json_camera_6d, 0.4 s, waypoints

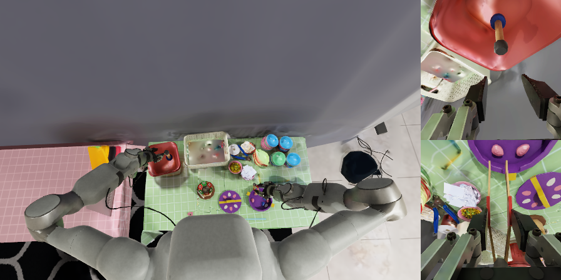R 245 257 1351, -42 7 90, -51 81 -30, 30. L -266 62 1353, 31 -15 94, -84 -49 20, 41. Camera 1486, -1 -36 -93
{"right": {"position": [0.245, 0.257, 1.351], "rotation": [0.748, 0.588, 0.307, -0.512, 0.806, -0.298], "gripper": 0.030}, "left": {"position": [-0.266, 0.062, 1.353], "rotation": [-0.434, 0.857, 0.277, -0.845, -0.494, 0.205], "gripper": 0.041}}

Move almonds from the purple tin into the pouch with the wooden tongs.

{"right": {"position": [0.273, 0.261, 1.355], "rotation": [0.758, 0.580, 0.299, -0.503, 0.811, -0.298], "gripper": 0.028}, "left": {"position": [-0.266, 0.062, 1.353], "rotation": [-0.433, 0.857, 0.278, -0.845, -0.494, 0.204], "gripper": 0.042}}
